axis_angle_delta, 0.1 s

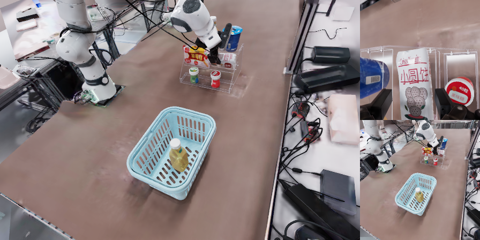R 624 316 167, 20 49 -85, -3 -86 -50, 63. Camera 879 -606 743, -36 57 -74, 90 41 -12

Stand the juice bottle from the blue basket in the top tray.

position: -0.3 -3.0 4.2; rotation: -0.33 0.94 0.13 0.4; gripper: 6.3
